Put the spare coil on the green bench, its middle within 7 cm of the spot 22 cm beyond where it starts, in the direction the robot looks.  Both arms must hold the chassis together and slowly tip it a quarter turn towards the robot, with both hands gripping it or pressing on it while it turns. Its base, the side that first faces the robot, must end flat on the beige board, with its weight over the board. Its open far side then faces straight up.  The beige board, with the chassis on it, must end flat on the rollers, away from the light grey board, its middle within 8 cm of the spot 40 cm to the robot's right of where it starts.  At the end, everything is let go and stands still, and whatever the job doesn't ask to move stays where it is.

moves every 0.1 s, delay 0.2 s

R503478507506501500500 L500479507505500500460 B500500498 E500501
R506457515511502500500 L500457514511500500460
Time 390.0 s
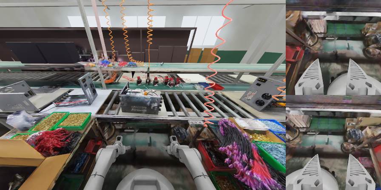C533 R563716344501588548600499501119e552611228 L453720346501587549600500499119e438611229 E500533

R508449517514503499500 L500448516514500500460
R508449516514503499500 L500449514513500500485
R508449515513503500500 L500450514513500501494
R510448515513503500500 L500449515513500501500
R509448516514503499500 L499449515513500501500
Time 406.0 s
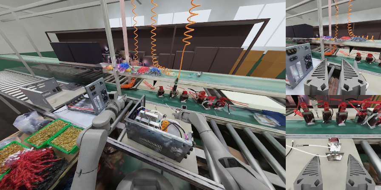C532 R596668404523572566595500467119e572604267 L454592392500518598600500501058e438609232 E500533

R504500505
R504500504
R504500504
R504500503
R504500503
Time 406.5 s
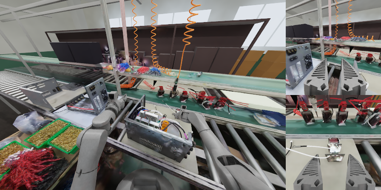C532 R596669405523572566595500467119e572604268 L454592392500518598600500501058e438609232 E500533

R503500503
R503500503
R503500503
R503500503
R503500503
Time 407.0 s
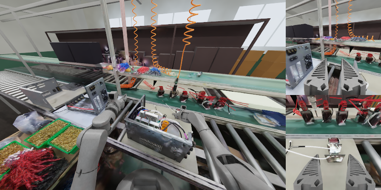C532 R597670406523572566595500467119e572604269 L454592392500518598600500501058e438609232 E500533

R504500503
R504500503
R504499503
R503499503
R503499503
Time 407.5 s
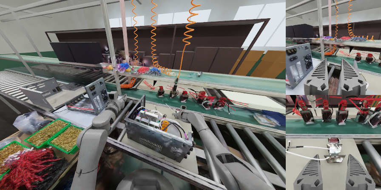C532 R597671407523572566595500467119e572603270 L454592392500518598600500501058e438609232 E500533

R503499502
R503498502
R502498501
R502498501
R502499501
hold
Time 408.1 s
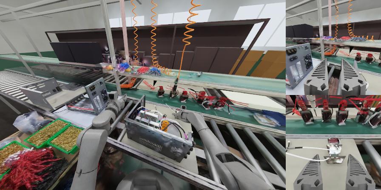C532 R597671408523571566594500467119e572603270 L454592392500518598600500501058e438609232 E500533

hold
hold
hold
R500499500500500500460
R500499500500500500460
R500500500500500500460
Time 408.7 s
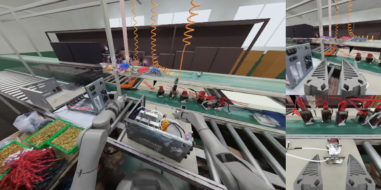C532 R598671408523571566594500467109e572603270 L454592392500518598600500501058e438609232 E500533

R500500500500500500460
R500499500500500500460
R500499500500500500460
hold
hold
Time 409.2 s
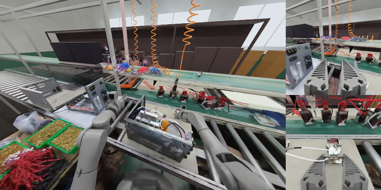C532 R598671408523571566594500467075e572603270 L454592392500518598600500501058e438609232 E500533

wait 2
R500492500
R500484500
R501478501
R503477501
R502485501
R502493502
R502497501
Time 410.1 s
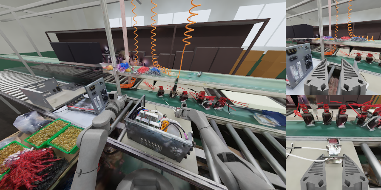C532 R597664407523571566595499468075e572603271 L454592392500518598600500501058e438609232 E500533

R502497501
R502497501
R502497501
R501498501
hold
B507499500
B512498500
B516496500
B519495500
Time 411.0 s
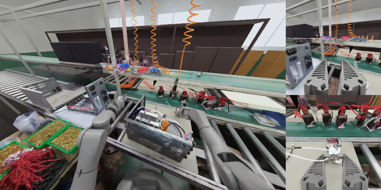C532 R598663408523571566595499467075e573603271 L454592392500518598600500501058e438609232 E500533

B521494500
B521494500
B521494500
B521494500
B521494500
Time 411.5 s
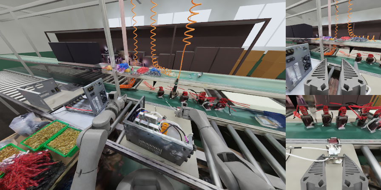C534 R600668405524571566594500467075e574607268 L456596389500518598600500500058e439614230 E500533

B521494500
B521494500
B521494500
B521493500
B521493500
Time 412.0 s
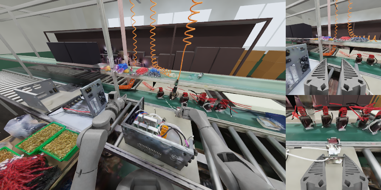C533 R603664408523571566595500468075e578603271 L459592391499518598600500501058e444610231 E500533

B521493500
B521493500
B521493500
B521493500
B520493500
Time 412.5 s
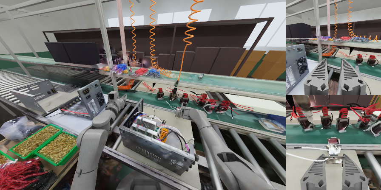C533 R601661406524571566594500467075e575601270 L457590391500518598600500500058e440607231 E500533

B520493500
B520493500
B520493500
B521493500
B521492500
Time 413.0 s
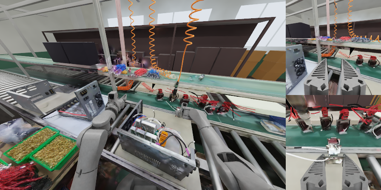C533 R604661406524571566594500466075e578601270 L460590391500518598600500500058e443607232 E500533

B516494500
B511495500
B507497500
hold
hold
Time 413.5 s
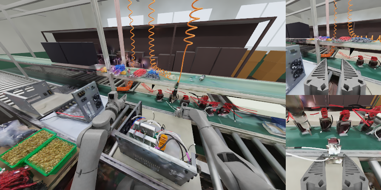C533 R602664411523571566594500467075e577604274 L458592395499518598600500501058e442610235 E500533

hold
R503500505501498500490
R506500511501497500490
R509501513501496499490
R508500513501496499490
R509500512501496498490
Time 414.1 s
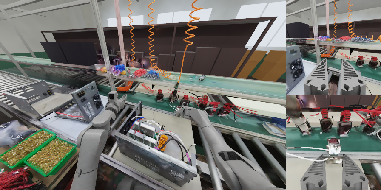C533 R603662411520571568595501470075e579600273 L458590392499518598600500501058e442608232 E500533

R508500511500497498490
R508501511500497499490
R508500513501496499490
R509500513501496499490
R510500513501497499490
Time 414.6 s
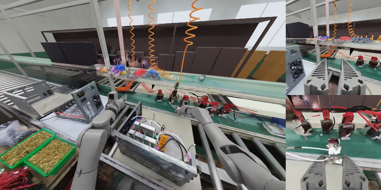C533 R606662418517570570597501476075e583597278 L458590392499518598600500501058e442608232 E500533

R510500513501497498490
R508500511501497498490
R508499512501496499490
R508500512501496499490
R510500512501497499490
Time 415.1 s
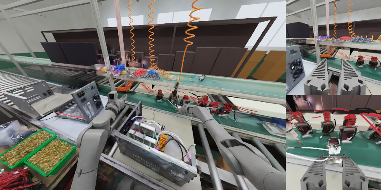C533 R609663424513568572598501482075e585594282 L458590392499518598600500501058e442608232 E500533

R508500511500497499490
R508500510500497499490
R507499510501497499490
R506499508
R505502505
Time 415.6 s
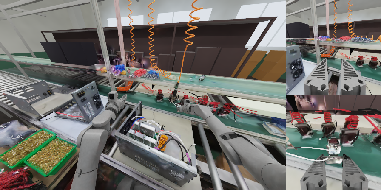C533 R612663429509568573599501487075e587590287 L458590392499518598600500501058e442608232 E500533

R503505504500498499490
R501506504
R501505504
R501504503
R500505502500498499490
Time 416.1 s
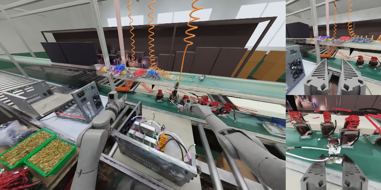C533 R615665432508567574599500489075e586587291 L458590392499518598600500501058e442608232 E500533

R500505502
R501503502
R500503501
R499504500
R498505499
